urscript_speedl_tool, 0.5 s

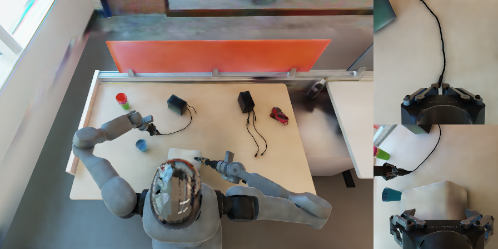R 56 1224 379, -56 72 41, 76 65 -9, 102. L -229 1346 616, 40 91 8, 23 -1 -97, 9. Camera 1366, -2 89 46, 100 2 0

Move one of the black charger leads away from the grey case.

speedl(in_tool([0.000, 0.000, 0.000, 0.00, 0.00, 0.00]), a=5) # right
rq_move(0) # right
speedl(in_tool([-0.070, -0.174, -0.018, -0.07, 0.01, 0.16]), a=5) # left
rq_move(255) # left
